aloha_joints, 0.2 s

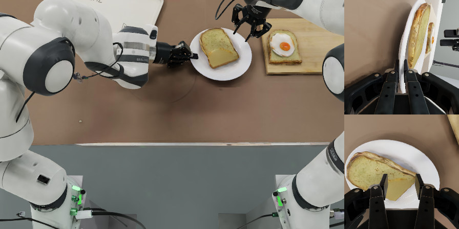R joints 27 7 -15 -122 22 125 34, 517 -221 86, -10 25 -96, -56 -82 -15, 45. L joints -27 21 -13 -126 -115 140 59, 464 -56 28, 16 -88 -45, 8 -44 89, 10. Camera -211 16 1063, 40 1 -92, 0 -100 -1
[-0.470, 0.361, -0.231, -2.203, -2.005, 2.451, 1.035, 0.11, 0.471, 0.124, -0.256, -2.129, 0.377, 2.185, 0.587, 0.51]

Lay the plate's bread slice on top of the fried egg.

[-0.470, 0.361, -0.231, -2.203, -2.005, 2.451, 1.035, 0.00, 0.502, 0.049, -0.233, -2.207, 0.452, 2.220, 0.759, 0.51]
